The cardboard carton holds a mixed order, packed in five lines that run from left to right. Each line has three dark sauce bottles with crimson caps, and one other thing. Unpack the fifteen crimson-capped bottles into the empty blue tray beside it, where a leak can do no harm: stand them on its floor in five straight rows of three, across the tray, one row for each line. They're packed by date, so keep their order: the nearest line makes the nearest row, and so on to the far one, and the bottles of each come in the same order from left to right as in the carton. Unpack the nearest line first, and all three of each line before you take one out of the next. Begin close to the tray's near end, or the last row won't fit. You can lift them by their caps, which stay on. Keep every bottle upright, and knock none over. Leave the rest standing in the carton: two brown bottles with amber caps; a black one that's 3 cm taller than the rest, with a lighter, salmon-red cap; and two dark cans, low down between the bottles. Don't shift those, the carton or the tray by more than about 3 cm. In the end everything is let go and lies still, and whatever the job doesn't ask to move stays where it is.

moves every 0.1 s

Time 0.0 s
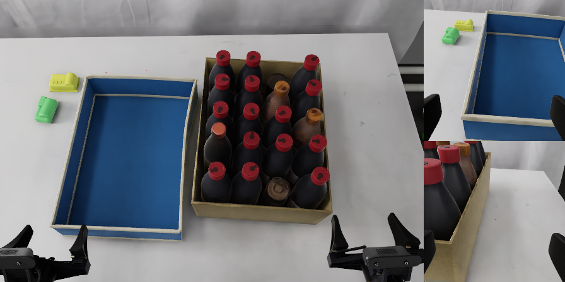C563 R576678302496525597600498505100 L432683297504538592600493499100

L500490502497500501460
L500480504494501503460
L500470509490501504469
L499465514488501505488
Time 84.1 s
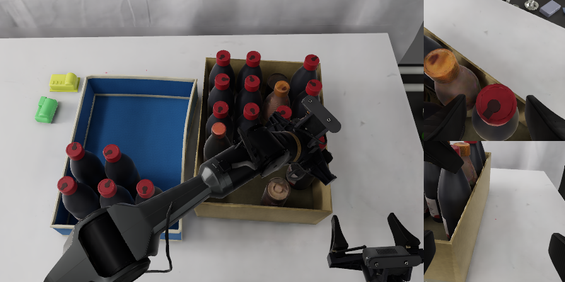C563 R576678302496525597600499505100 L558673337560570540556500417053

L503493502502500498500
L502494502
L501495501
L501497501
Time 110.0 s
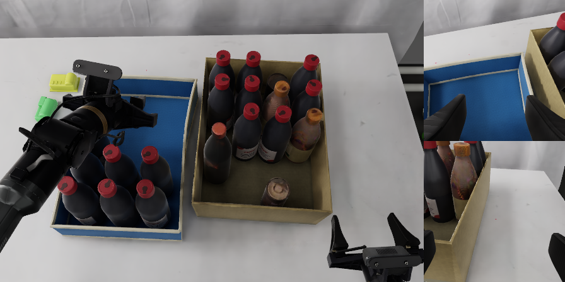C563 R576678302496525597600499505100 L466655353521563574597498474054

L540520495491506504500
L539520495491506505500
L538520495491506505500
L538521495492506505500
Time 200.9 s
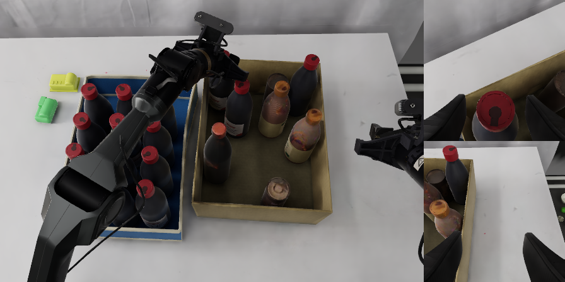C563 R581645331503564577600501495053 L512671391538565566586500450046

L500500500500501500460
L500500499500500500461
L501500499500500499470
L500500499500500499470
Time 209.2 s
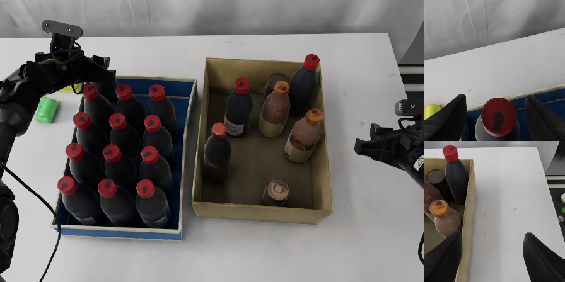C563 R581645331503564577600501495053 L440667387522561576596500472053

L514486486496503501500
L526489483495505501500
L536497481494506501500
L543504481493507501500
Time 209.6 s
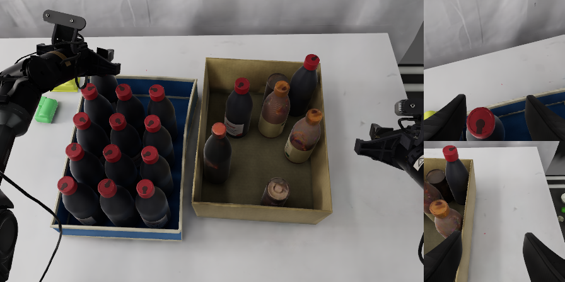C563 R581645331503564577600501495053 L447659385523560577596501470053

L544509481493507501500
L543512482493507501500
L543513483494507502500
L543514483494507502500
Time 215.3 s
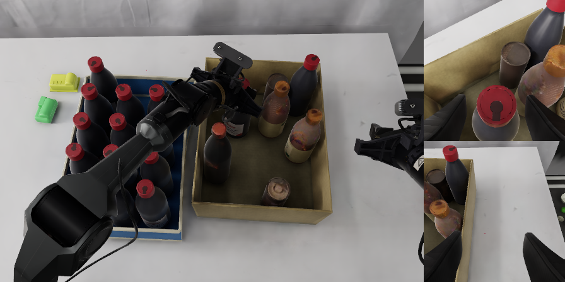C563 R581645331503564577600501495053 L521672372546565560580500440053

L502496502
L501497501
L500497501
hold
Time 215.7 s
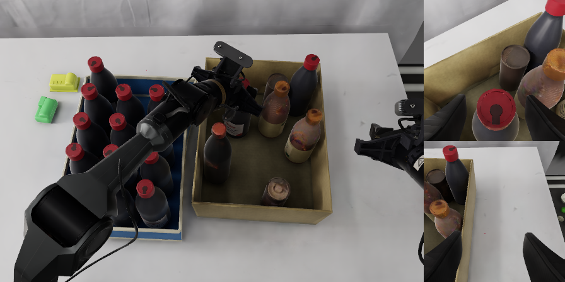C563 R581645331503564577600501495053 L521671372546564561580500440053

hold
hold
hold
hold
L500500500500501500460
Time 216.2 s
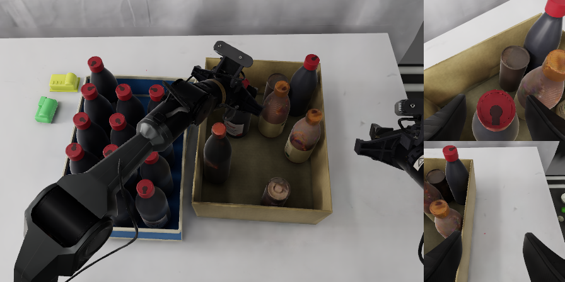C563 R581645331503564577600501495053 L522671372546564561580500440046

L500501500499501500460
L500500499500500500461
L501500499499500500470
L500501499499500500470
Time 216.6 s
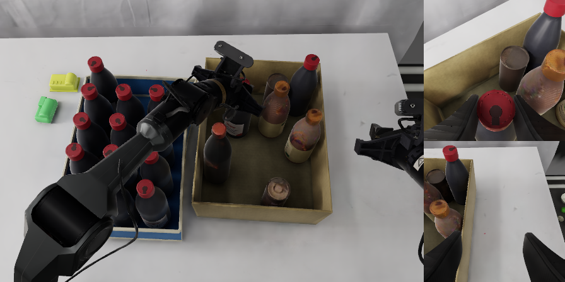C563 R581645331503564577600501495053 L522671372546564561579500439030

L500500500499500500470
L500492500500500500490
L501485499501500499490
L500478499
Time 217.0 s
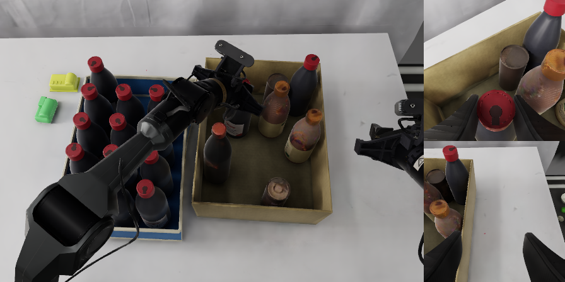C563 R581645331503564577600501495053 L522671372546565560579500439030

L498471500
L499472501502499498490
L500473501504499497490
L501474503505499496490
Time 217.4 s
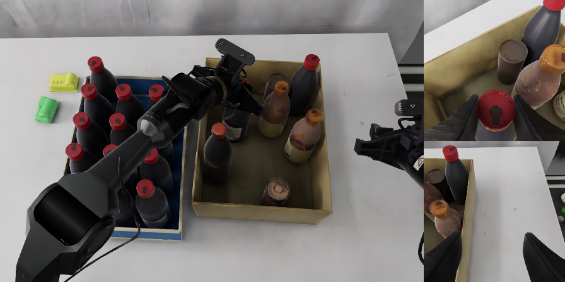C563 R581645331503564577600501495053 L521671371544569557579499439030

L502474504506500496490
L502474504506500496490
L502474504506500496490
L502476504506500496490
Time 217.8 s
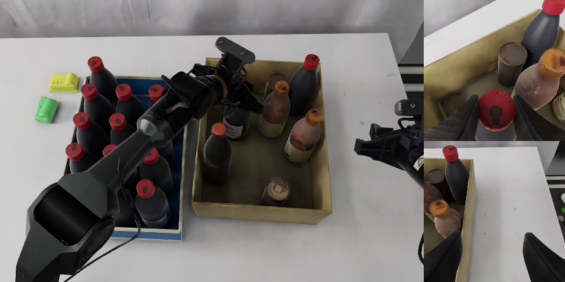C563 R581645331503564577600501495053 L521669371545568558579499439030

L501480502505500497490
L501484502504500497490
L501489502503500498490
L501494501
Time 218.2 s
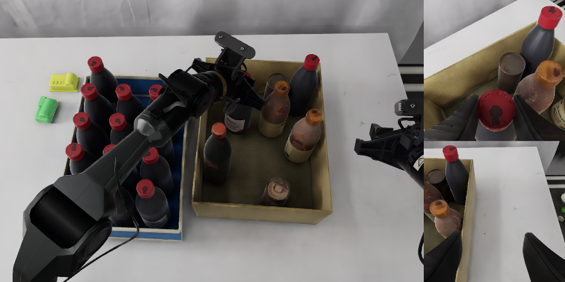C563 R581645331503564577600501495053 L522665372546564561579500439030

hold
hold
hold
L497488500500499500490
L494474500500498500490
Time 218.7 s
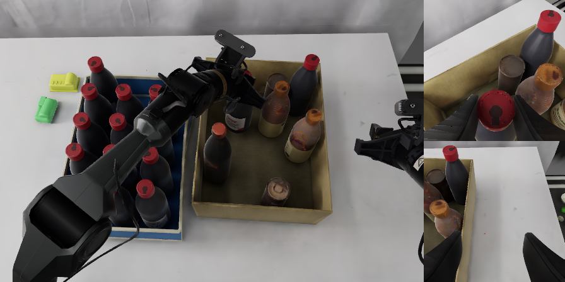C563 R581645331503564577600501495053 L522663372547564561579500439030

L488458500500496500490
L482448499499495500490
L478449499499494500490
L476454500499494500490
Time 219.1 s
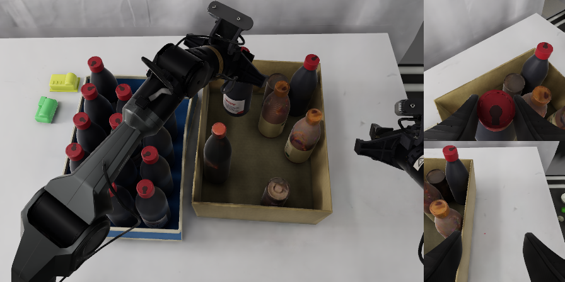C563 R581645331503564577600501495053 L518644372545561565582500443030

L474465501499495500490
L472473503498495501490
L467485507497495502490
L463491509496495502490
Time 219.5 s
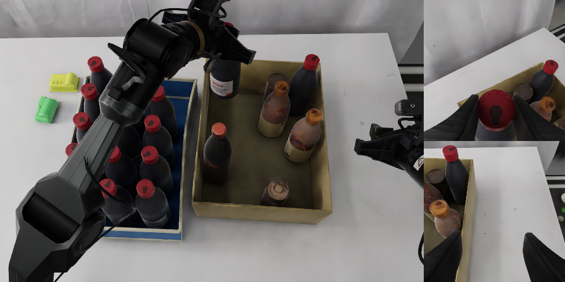C563 R581645331503564577600501495053 L509631374542559569585500448030

L460502513496495503490
L459506514496495503490
L461509516496496502490
L462511517497496501490
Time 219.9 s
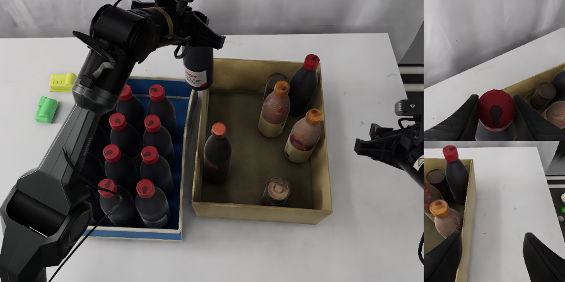C563 R581645331503564577600501495053 L496630379537560571588501453030

L464516517497496501490
L465520518498497501490
L466521518499497500490
L467521517499497500490
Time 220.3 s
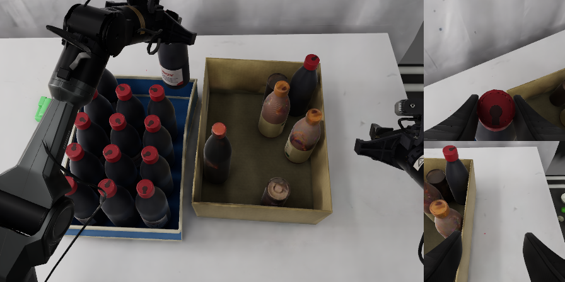C563 R581645331503564577600501495053 L483636384533562571591501458030

L467522513499496500490
L466524510498496500490
L467527505498496500490
L468529501497497500490
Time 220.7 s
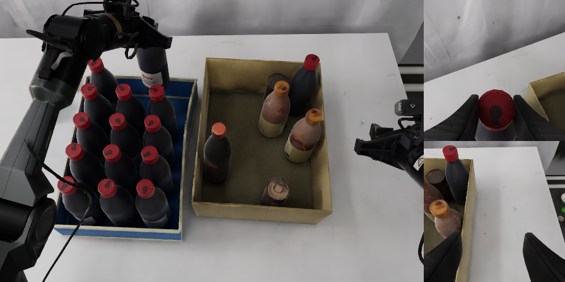C563 R581645331503564577600501495053 L471643386528564572593501462030

L471532500497497500490
L473534499498497499490
L478537500499497499490
L481539501499497499490
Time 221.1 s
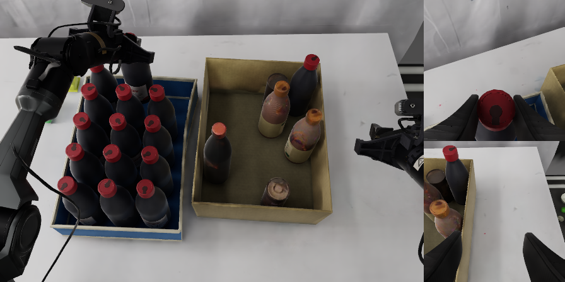C563 R581645331503564577600501495053 L462654386526565572594501466030

L489528501
L493526501500498499490
L496524500
L496524500
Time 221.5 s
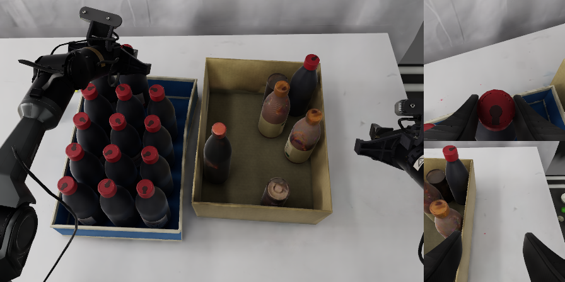C563 R581645331503564577600501495053 L460662386524564573594502467030

L496522500
L497519500
L498517501
L499517500
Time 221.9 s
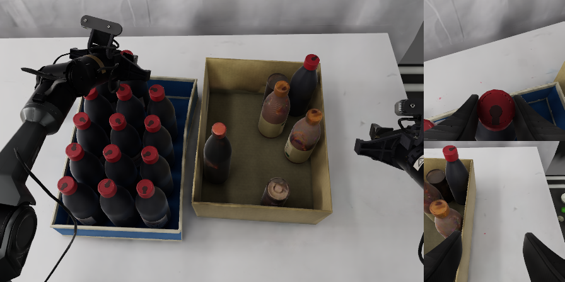C563 R581645331503564577600501495053 L459665385524563574594502467030

L499517500
L499519500497499499490
L500519500497499499490
L500520500497499499490
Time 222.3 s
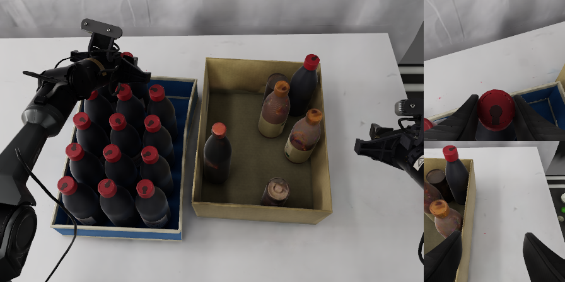C563 R581645331503564577600501495053 L459667386524563574595502468030

L500519500497499499490
L501517500497500499490
L501516499497500499490
L501514499497500499490
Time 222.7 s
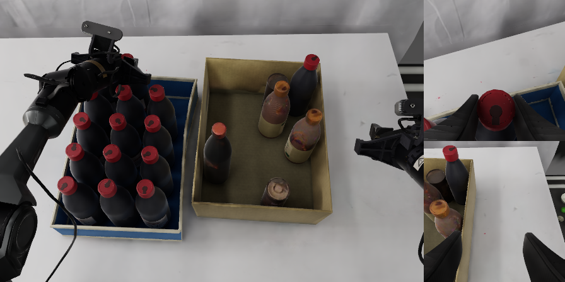C563 R581645331503564577600501495053 L459668386524562574595501468030

L500514499496500499490
L500513499496500499490
L500512499497500500490
L500509499
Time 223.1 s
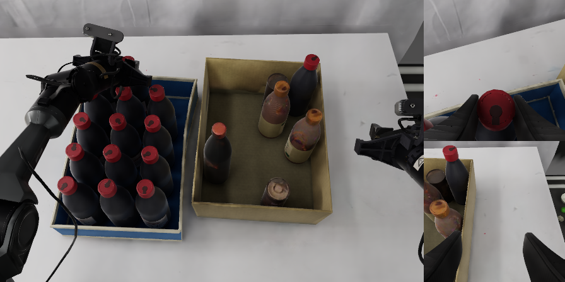C563 R581645331503564577600501495053 L459671386525563573595500468030

L499505499
L500502499
hold
hold
R496503510 L500500500500500500524
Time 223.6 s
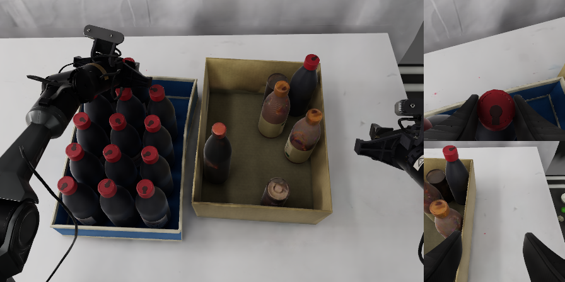C563 R581645331503564577600501495053 L459671386525564573595500468032

R493506520501498500500 L500500500500500500524
R489508531503497500500 L498491495499500500520
R488509538504496499500 L496488489
R487509540504496499500 L491489479496498500500
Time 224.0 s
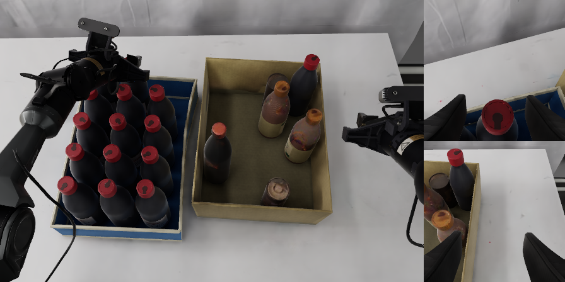C563 R578650340500564577600501499053 L458664385524560576595501469054

R487508540505496499500 L486492472495496501500
R486506541506496499500 L481498466494494501500
R486504541506496499500 L478505463492493501500
R486503541506496499500 L477509463492493501500
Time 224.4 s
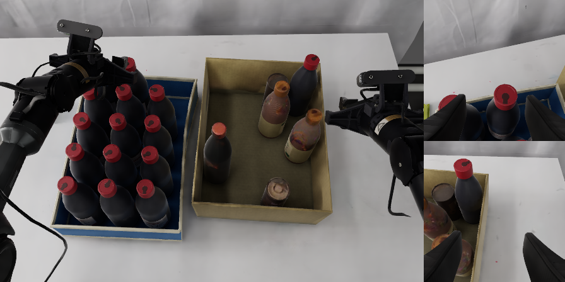C563 R573655353497562578600501503053 L452656376519559579597501476054

R485503541506496500500 L476510463492493501500
R485504541506496500500 L476510463492493501500
R484504542506496500500 L475510462493493501500
R484504542506496500500 L475510462493492501500
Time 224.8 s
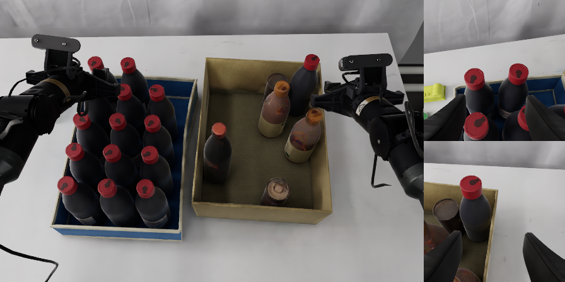C563 R569659366494560580600501506053 L445652365513559580599500484054

R484503541506496500500 L475511463493492501500
R484503541506496500500 L475510464492492501500
R483503541506496500500 L474510463492493501500
R484502538506496500500 L474510463492493501500
